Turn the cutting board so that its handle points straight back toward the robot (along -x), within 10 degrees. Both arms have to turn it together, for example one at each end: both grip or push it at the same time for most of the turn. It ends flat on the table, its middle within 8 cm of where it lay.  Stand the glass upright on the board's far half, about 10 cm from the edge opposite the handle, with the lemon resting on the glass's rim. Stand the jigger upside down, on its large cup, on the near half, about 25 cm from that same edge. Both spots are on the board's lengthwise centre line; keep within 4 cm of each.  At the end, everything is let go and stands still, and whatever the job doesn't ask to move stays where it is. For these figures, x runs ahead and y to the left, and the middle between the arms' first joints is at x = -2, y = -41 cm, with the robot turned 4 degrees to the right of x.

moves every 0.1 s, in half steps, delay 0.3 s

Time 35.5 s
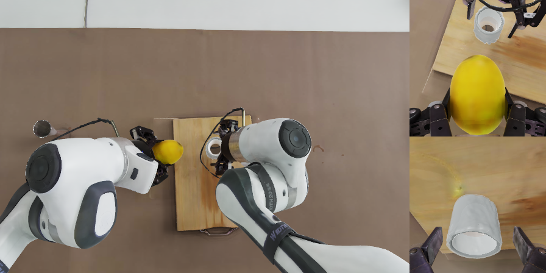C582 R505705269463593504490500401088e579590174 L473683264538591513534500406060e406580153

R547414486 L577510516
R548422484 L581514521
R562434475 L593518529
R573446467 L600524537
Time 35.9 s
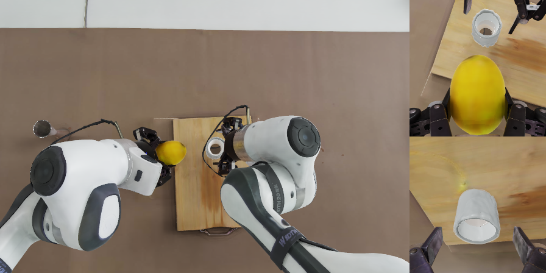C582 R507698269463593505490501401088e581588171 L476682263538591514534501406060e406580154

R576458464 L600526541
R582464456 L598528541
R587468452 L592530540
R590470447 L587532541
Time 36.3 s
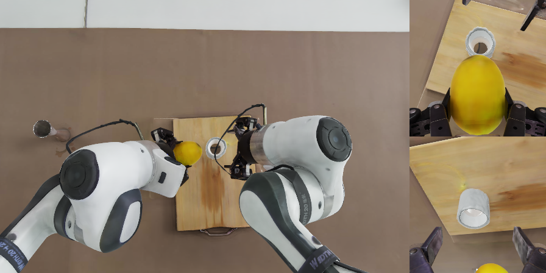C582 R514687266462592505489500401088e585583163 L487682263537592515534502406060e407581158

R571476457 L566528538
R571474457 L554532536
R568474458 L542536532
R567476460 L534538531
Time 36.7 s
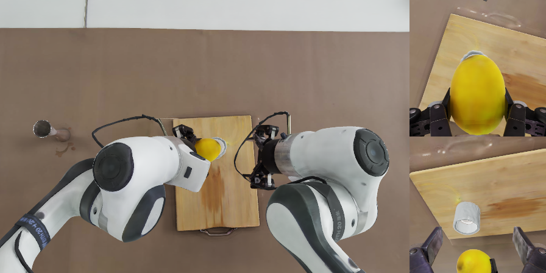C582 R526682260463593504488500401088e591579154 L499684265538591514533501406060e409584166

R564478463 L531536527
R547484474 L525530526
R538486479 L520530526
R533488483 L517532524
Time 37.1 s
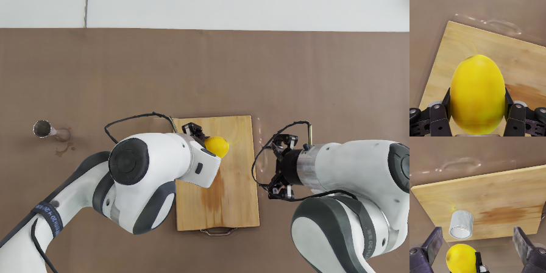C582 R535679255463593504488500401088e595577146 L503686266539591514533500406060e410587170

R531488487 L513534522
R530488488 L513534522
R530488490 L513532522
R527490491 L512532522
